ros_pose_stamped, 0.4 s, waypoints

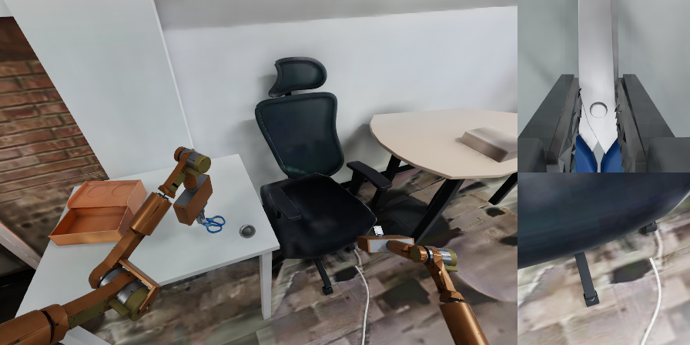R 694 -418 -73, 67 1 -74, 3 -100 1, 84. L 673 233 74, 0 1 -100, 96 -27 0, 11. Base. Camera 163 -1 714, 77 3 -64, 2 -100 -2
right_pose: {position: {x: 0.6939, y: -0.4185, z: -0.0734}, orientation: {x: 0.932, y: 0.016, z: 0.362, w: 0.000}}
right_gripper: {position: 0.0837}
left_pose: {position: {x: 0.6732, y: 0.2335, z: 0.0739}, orientation: {x: -0.798, y: -0.602, z: -0.003, w: 0.001}}
left_gripper: {position: 0.0112}
base: {forward: 0.0000, left: 0.0000, turn_left: 0.000}

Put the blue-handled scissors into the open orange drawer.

right_pose: {position: {x: 0.6938, y: -0.4184, z: -0.0736}, orientation: {x: 0.932, y: 0.015, z: 0.361, w: 0.001}}
left_pose: {position: {x: 0.6738, y: 0.2366, z: 0.0879}, orientation: {x: -0.798, y: -0.603, z: -0.002, w: 0.000}}
left_gripper: {position: 0.0000}
